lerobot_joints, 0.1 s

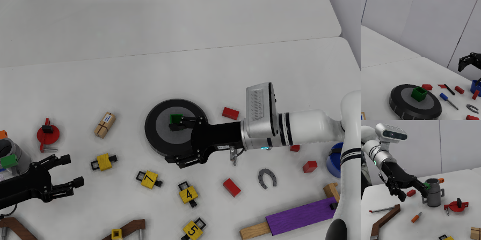R joints 35 121 -45 -52 -118 -98 83, 365 -49 183, 15 91 -38, 98 -20 -8, 64. L joints -26 -117 16 41 131 107 -79, 341 162 152, 37 -88 -31, -83 -46 33, 64. Camera 93 -28 799, 46 -5 -89, -11 -99 0
{"right_j1.pos": 34.9, "right_j2.pos": 120.5, "right_j3.pos": -44.8, "right_j4.pos": -51.9, "right_j5.pos": -117.9, "right_j6.pos": -98.1, "right_j7.pos": 83.5, "right_grip.pos": 100, "left_j1.pos": -26.1, "left_j2.pos": -116.7, "left_j3.pos": 15.9, "left_j4.pos": 41.5, "left_j5.pos": 130.6, "left_j6.pos": 106.8, "left_j7.pos": -78.9, "left_grip.pos": 100}

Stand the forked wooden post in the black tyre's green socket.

{"right_j1.pos": 34.3, "right_j2.pos": 118.7, "right_j3.pos": -44.9, "right_j4.pos": -50.4, "right_j5.pos": -117.4, "right_j6.pos": -99.6, "right_j7.pos": 80.3, "right_grip.pos": 89, "left_j1.pos": -26.1, "left_j2.pos": -116.7, "left_j3.pos": 15.9, "left_j4.pos": 41.5, "left_j5.pos": 130.6, "left_j6.pos": 106.8, "left_j7.pos": -78.9, "left_grip.pos": 100}
